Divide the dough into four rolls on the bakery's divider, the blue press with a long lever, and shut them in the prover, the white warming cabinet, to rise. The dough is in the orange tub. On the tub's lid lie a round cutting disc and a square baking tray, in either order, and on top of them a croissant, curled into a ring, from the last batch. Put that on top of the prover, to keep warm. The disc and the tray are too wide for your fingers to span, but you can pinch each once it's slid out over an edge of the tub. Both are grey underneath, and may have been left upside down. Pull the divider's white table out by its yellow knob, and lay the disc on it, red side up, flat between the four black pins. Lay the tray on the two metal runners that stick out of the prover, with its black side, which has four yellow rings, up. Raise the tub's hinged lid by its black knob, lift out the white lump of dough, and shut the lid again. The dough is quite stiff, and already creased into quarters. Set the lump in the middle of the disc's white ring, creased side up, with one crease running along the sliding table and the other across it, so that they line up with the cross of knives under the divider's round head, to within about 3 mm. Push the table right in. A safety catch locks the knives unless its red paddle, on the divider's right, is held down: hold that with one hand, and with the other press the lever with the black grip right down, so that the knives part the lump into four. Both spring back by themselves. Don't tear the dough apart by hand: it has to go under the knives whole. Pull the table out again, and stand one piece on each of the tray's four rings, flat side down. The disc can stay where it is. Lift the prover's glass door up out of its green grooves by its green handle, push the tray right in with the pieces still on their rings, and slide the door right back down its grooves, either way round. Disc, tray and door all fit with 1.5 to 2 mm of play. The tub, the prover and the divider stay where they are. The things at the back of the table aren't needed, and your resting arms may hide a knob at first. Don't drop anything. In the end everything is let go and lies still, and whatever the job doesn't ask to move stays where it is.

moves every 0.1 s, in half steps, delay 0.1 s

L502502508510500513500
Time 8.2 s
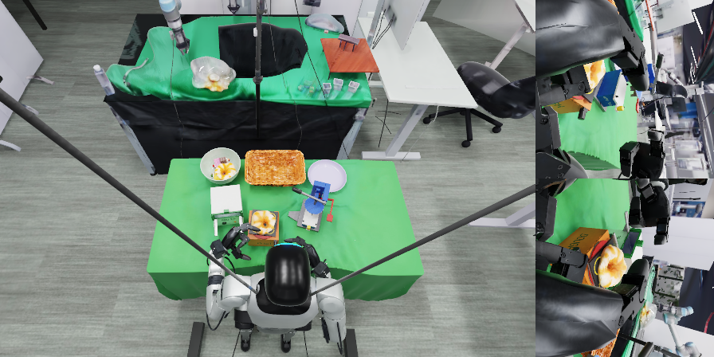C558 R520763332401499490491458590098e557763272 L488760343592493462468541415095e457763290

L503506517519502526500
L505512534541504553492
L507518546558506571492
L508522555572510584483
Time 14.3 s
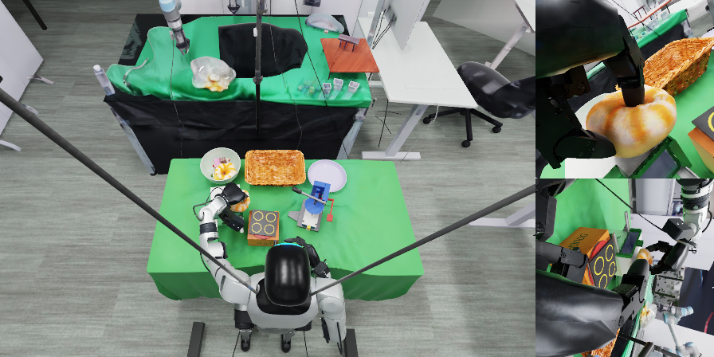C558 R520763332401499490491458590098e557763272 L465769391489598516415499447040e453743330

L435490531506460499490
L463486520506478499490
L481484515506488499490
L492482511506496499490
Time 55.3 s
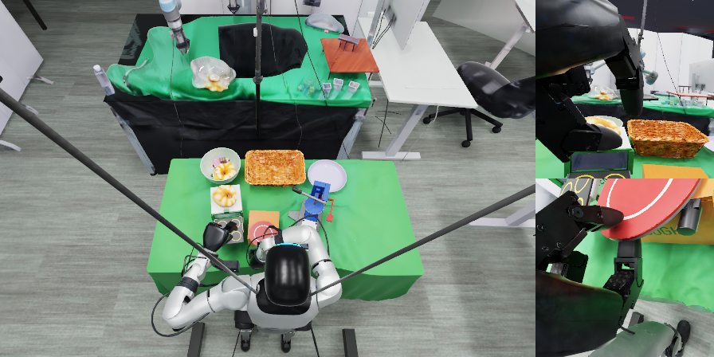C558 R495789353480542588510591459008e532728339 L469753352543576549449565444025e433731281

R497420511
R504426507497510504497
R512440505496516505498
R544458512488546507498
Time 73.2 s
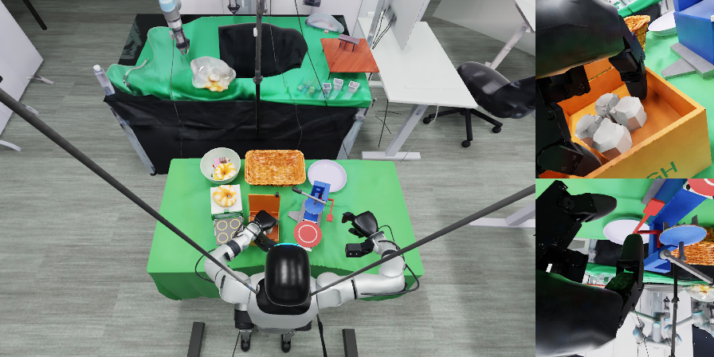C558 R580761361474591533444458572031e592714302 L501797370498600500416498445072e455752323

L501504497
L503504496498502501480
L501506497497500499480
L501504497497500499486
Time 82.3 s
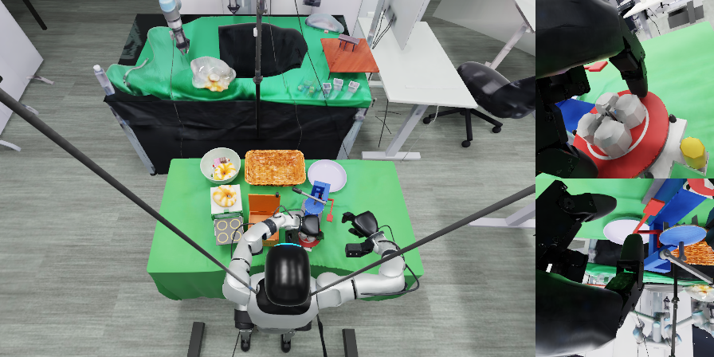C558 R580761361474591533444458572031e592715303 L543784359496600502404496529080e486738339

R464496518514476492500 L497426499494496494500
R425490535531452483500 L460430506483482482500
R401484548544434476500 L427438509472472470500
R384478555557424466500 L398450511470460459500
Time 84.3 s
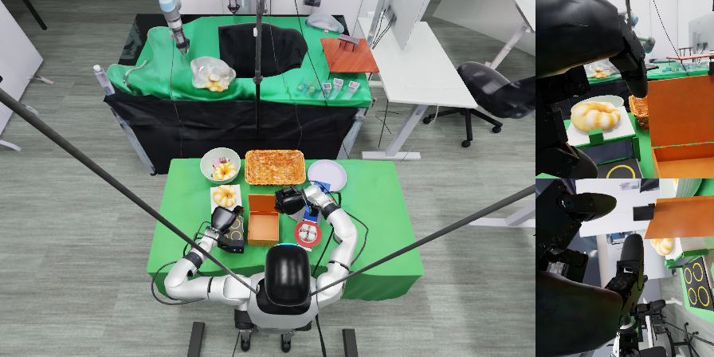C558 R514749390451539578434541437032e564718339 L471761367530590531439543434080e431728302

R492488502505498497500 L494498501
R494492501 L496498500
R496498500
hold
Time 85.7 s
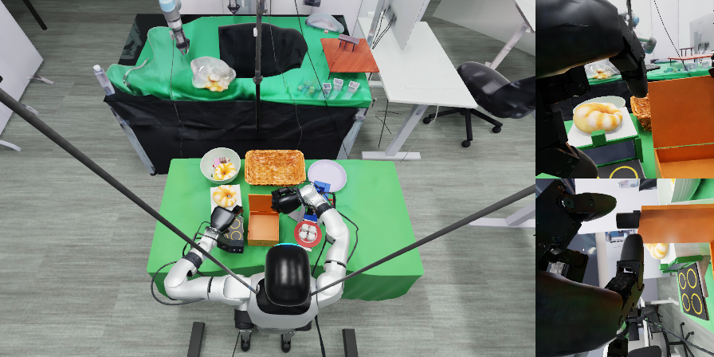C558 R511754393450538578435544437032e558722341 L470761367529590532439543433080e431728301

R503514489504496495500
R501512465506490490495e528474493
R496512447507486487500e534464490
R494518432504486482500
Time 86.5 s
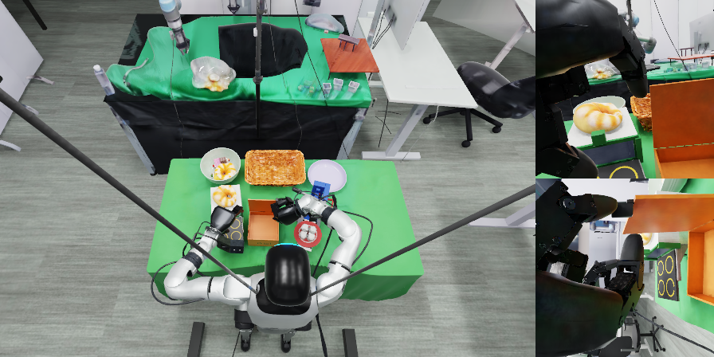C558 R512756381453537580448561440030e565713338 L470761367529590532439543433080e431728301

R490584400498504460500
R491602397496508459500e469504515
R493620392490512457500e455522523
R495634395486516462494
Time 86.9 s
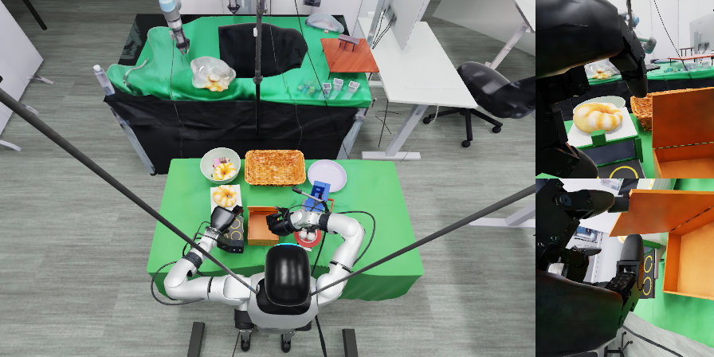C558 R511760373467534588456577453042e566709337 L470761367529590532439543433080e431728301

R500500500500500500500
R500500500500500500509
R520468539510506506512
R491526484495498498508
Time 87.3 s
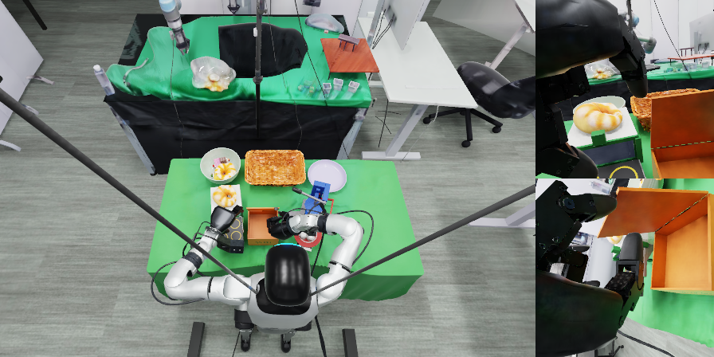C558 R511764371470536588457578454030e565710337 L470761367529590532439543433080e431728301

R504510495497502499507
R503508498497502499506
R503506498498502501505
R503506498498502501505
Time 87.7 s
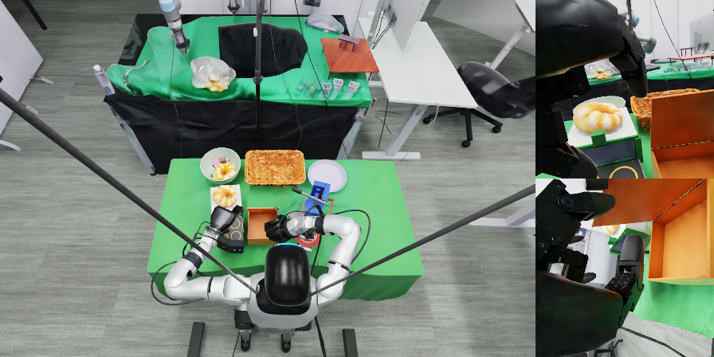C558 R510766369470538588459578452033e563711338 L470761367529590532439543433080e431728301

R503504498498500501505
R502502499498500501505
R501502497498500501505
hold
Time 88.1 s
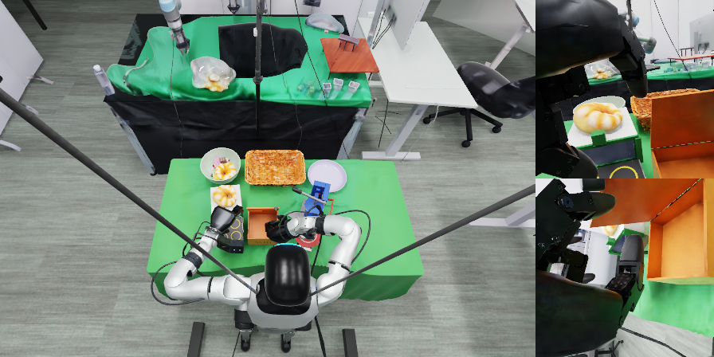C558 R511767369470538588458577452034e564711338 L470761367529590532439543433080e431728301

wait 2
R497484495497490502496
R495468487491480505500
R491442489489470509500
R486426496489466513500
R486432519487474521504
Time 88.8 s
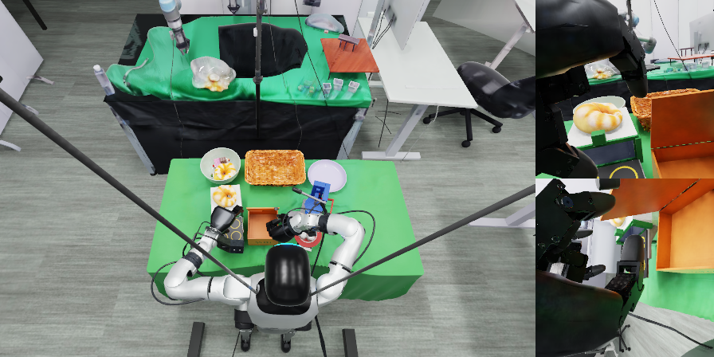C558 R510761368459543581461572442034e566709337 L470761367529590532439543433080e431728301

R491444546483488528500
R495460549487498526500
R496472539489502522500
R496482521496502514500
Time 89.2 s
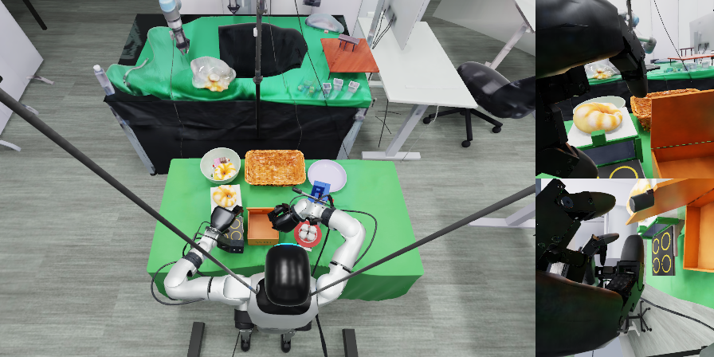C558 R509753373447543573458562434034e566708336 L470761367529590532439543433080e431728301

R495488512498500508500
R493490504
R495492503e494490501
R494494501
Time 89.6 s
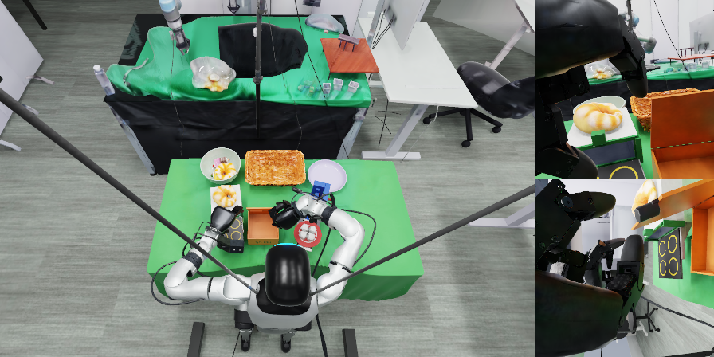C558 R509752375446542573455559433034e566709337 L470761367529590532439543433080e431728301

R497494502
R498496501
R498496501
hold
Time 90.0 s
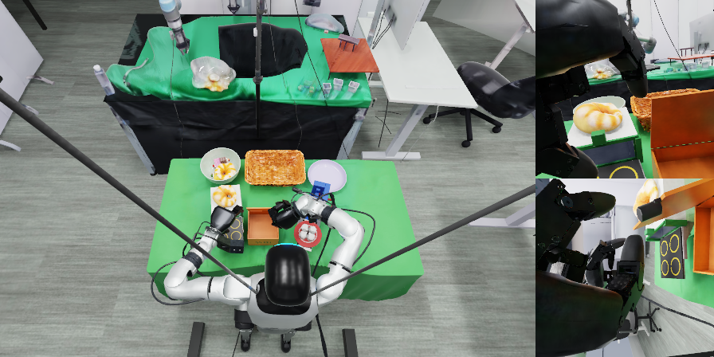C558 R509752375445542573455558432034e565708337 L470761367529590532439543433080e431728301

hold
hold
R500514509
R503526517502502499500
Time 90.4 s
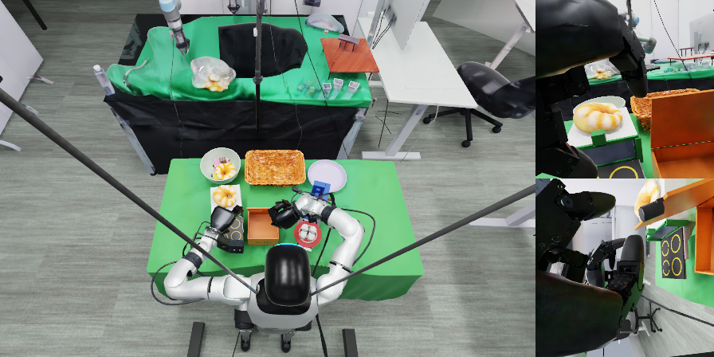C558 R509751375445542573455558432034e565708337 L470761367529590532439543433080e431728301

R505534522
R510534522
R508528518
R508522514
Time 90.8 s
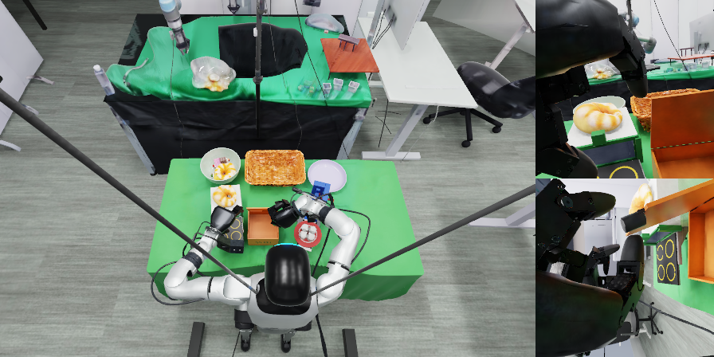C558 R509757379446541573453558433034e563712339 L470761367529590532439543433080e431728301

R507514508501500497491
R504510503499500498491
R503506501499500498495
R502506499
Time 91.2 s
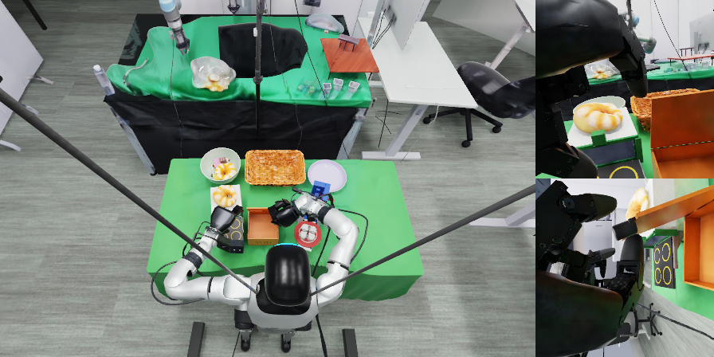C558 R509758380446541573453558433030e562713339 L470761367529590532439543433080e431728301

R504512486503500494500
R503518476505500488500
R502528458505502481500e500472496
R502532451507504476500e495468496
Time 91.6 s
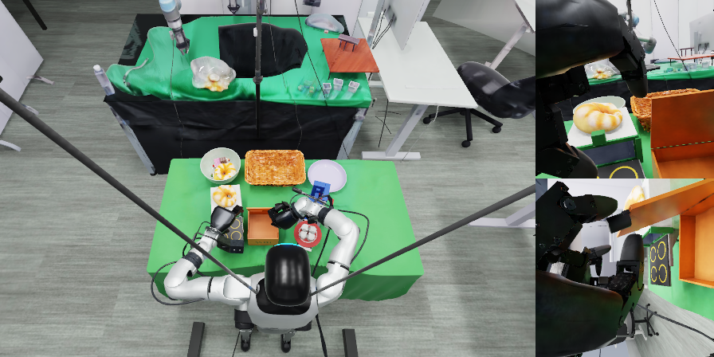C558 R509759378448542575455561435029e563712339 L470761367529590532439543433080e431728301

R505544442506508474500
R505554440504512475500
R507558446506514474500
R504558450506516474500
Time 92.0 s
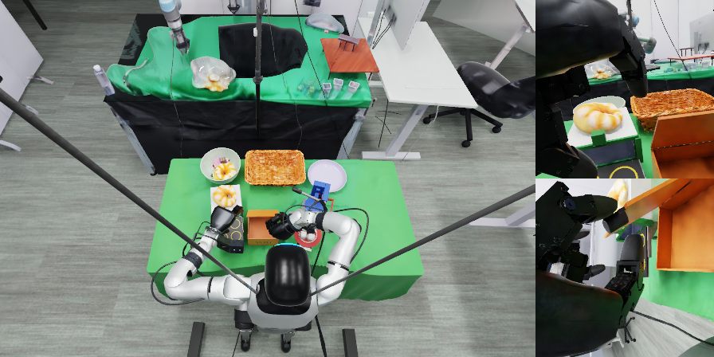C558 R509766369458544579462571441029e561709339 L470761367529590532439543433080e431728301

R505562456507518476500
R508568457506520478500
R509572463507522480500
R509572467509522479500
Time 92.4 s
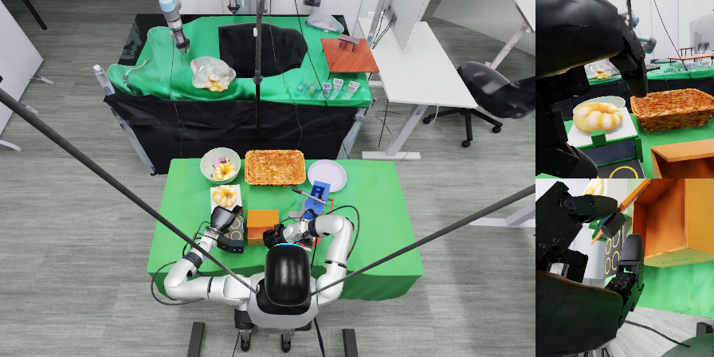C558 R509776362473544586466579449029e556713341 L470761367529590532439543433080e431728301

R509570479508520482500
R510566485509518483500
R511554496507514487500
R510544497506510490500
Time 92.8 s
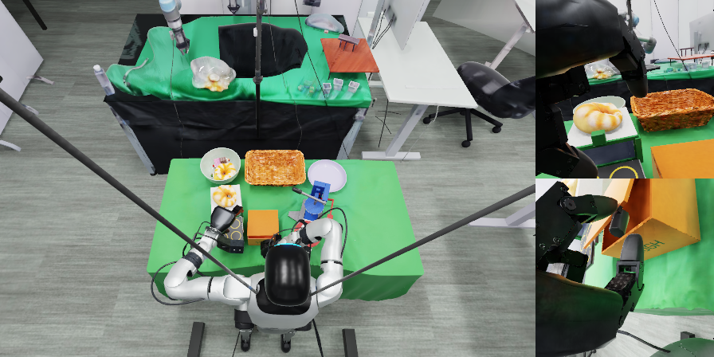C558 R509788358486542590468584456029e551722342 L470761367529590532439543433080e431728301

R511534499505506493500
R507530496502504495500
R505518497
R504510495
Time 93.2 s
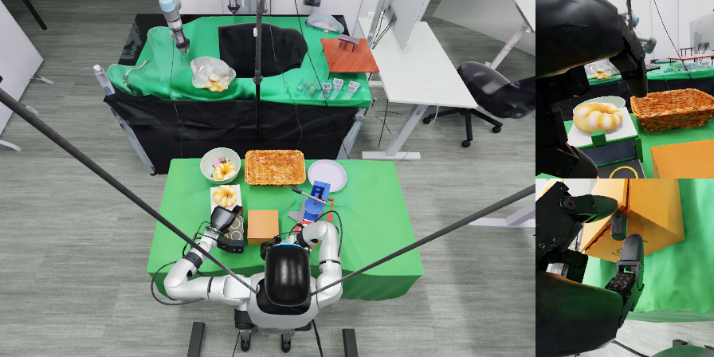C558 R510793358492540591469586460029e548726342 L470761367529590532439543433080e431728301

R505506493
R503506494
R503506494
R503506494
R503506494
R503504496
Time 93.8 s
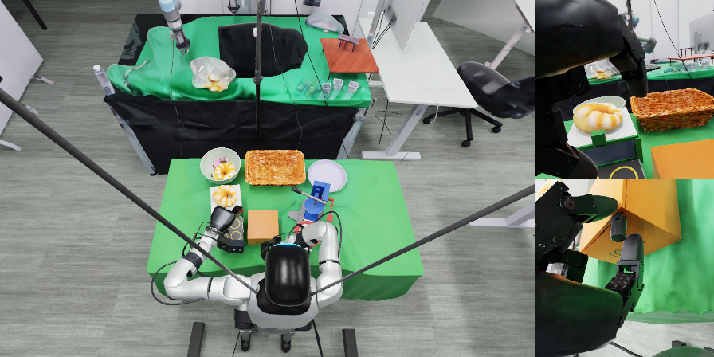C558 R510794358493540591470586460029e548727342 L470761367529590532439543433080e431728301

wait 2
R497494486500500500507
R494486473500500500507
R489482451
R485480440497502499500
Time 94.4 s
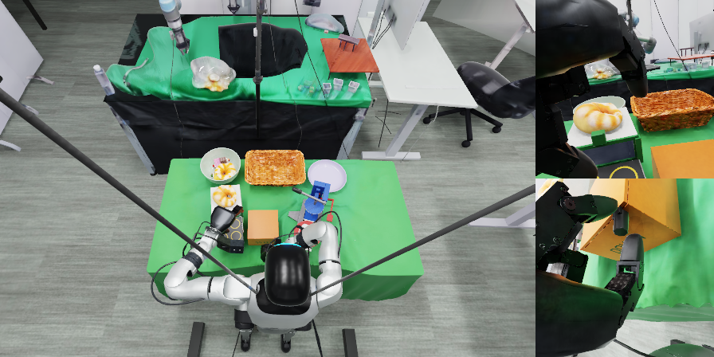C558 R510793355492539592470587460029e548727342 L470761367529590532439543433080e431728301

R498478451485524502500
R512478468473546506500
R534474490457570517496
R545474503445580528500
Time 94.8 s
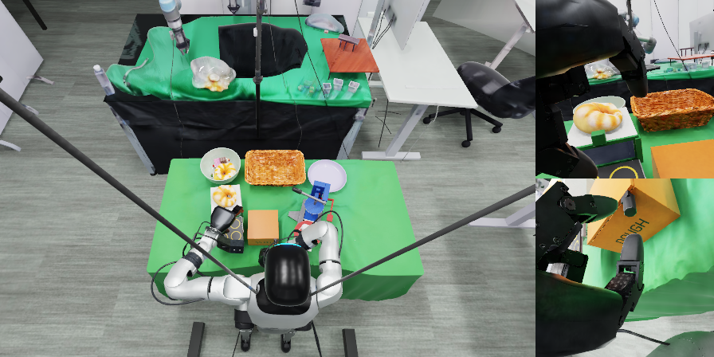C558 R511790349507548588461582458029e550726341 L470761367529590532439543433080e431728301

R546472504441586542500
R537472500444586552500
R529474498450586558500e592512456
R527472499455586559500e587518447
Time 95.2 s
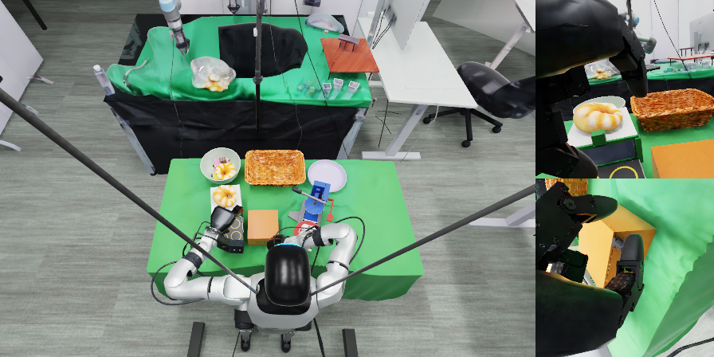C558 R522786350533576555424556468029e566725337 L470761367529590532439543433080e431728301

R524468498462588563500
R522464499466590562500
R524464494471592564500
R527466492475592562500
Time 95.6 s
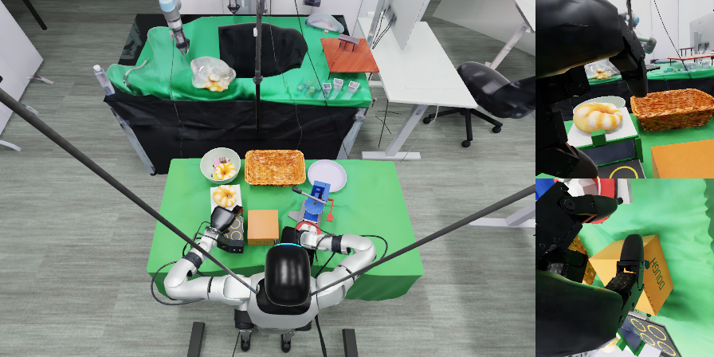C558 R529784349524596517403522509029e580727326 L470761367529590532439543433080e431728301

R530468488480592559500
R529472486482592558500
R525478488487580551500
R525482491490570544500
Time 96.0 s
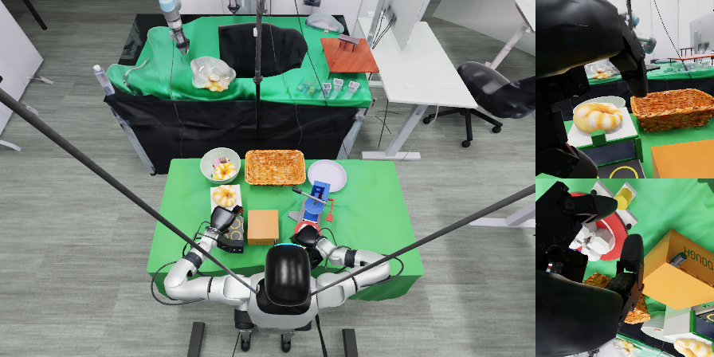C558 R537781345491600497425495567029e589728312 L470761367529590532439543433080e431728301

R515484494495550532500
R511488496496538525500
R502488499500520516500e505504481
R500492500500508509500e504504486
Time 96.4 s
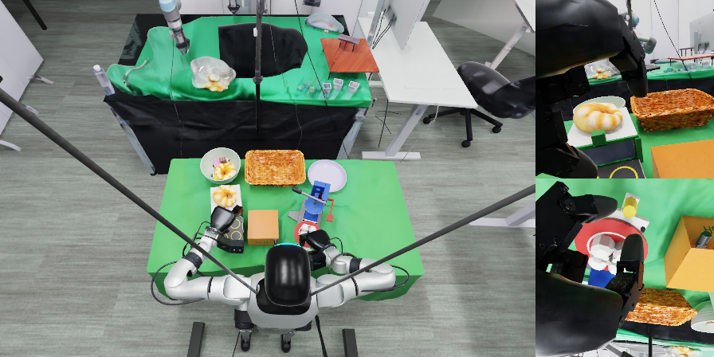C558 R540780344476597497445489583029e591727307 L470761367529590532439543433080e431728301

R497490502
R495490503
R496494500
R497494499
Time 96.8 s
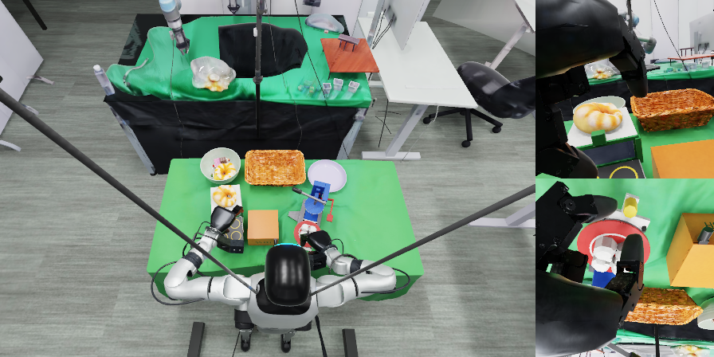C558 R540780344474596498448487584029e591728305 L470761367529590532439543433080e431728301

R497496499
hold
hold
hold
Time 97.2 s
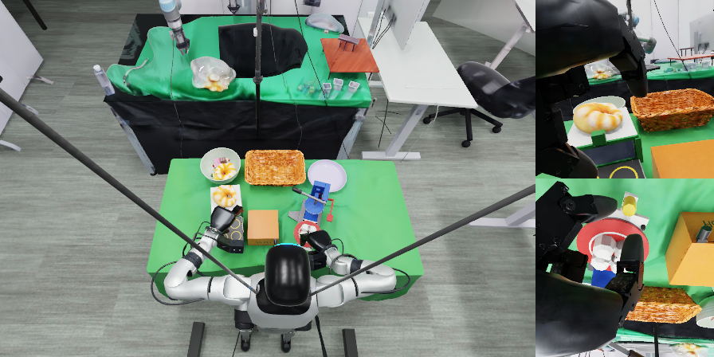C558 R540779344473596498447487584029e591728305 L470761367529590532439543433080e431728301

hold
R496514500
R493528499499500503500
R494538501
R501538502
R501530502
